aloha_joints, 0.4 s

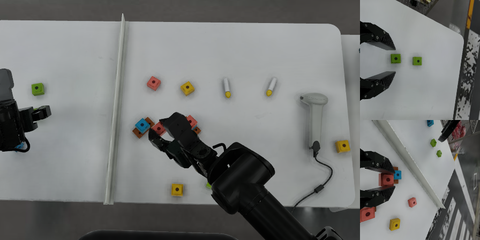R joints -19 -21 42 -102 -20 42 0, 439 43 87, 55 53 -64, 70 -72 0, 31. L joints -50 66 -67 -91 103 24 38, 482 400 78, 47 11 -88, 22 -98 -1, 55. Camera 116 -23 1155, 31 1 -95, 2 -100 0
[-0.867, 1.145, -1.165, -1.581, 1.795, 0.414, 0.667, 0.56, -0.330, -0.364, 0.733, -1.788, -0.348, 0.726, -0.003, 0.32]

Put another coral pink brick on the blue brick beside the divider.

[-0.855, 1.143, -1.164, -1.564, 1.796, 0.390, 0.652, 0.57, -0.338, -0.343, 0.756, -1.760, -0.331, 0.706, -0.005, 0.19]
